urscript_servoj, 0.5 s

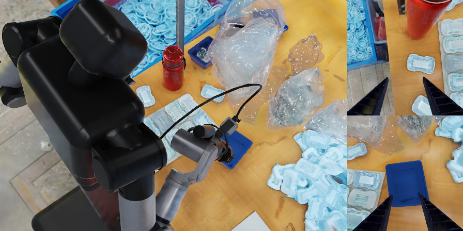R joints 7 -22 12 -137 -11 81 -75, 331 -210 123, 60 9 -80, 13 -99 -2, 54. L joints 24 19 -11 -149 9 85 79, 238 216 117, 49 -7 -87, -11 -99 2, 68. Camera -148 -560 1464, 27 36 -89, 80 -60 0
servoj([0.1206, -0.3804, 0.2042, -2.3954, -0.1875, 1.4083, -1.3019]) # right
rq_move(121) # right
servoj([0.4175, 0.3399, -0.1858, -2.5977, 0.1602, 1.4790, 1.3745]) # left
rq_move(88) # left

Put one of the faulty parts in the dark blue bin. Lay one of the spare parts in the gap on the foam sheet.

servoj([-0.4650, -0.6422, 0.5111, -2.2272, -0.6231, 1.9067, -0.5281]) # right
rq_move(122) # right
servoj([0.0214, 0.4886, -0.2942, -2.4591, 0.3592, 1.9104, 0.9273]) # left
rq_move(89) # left
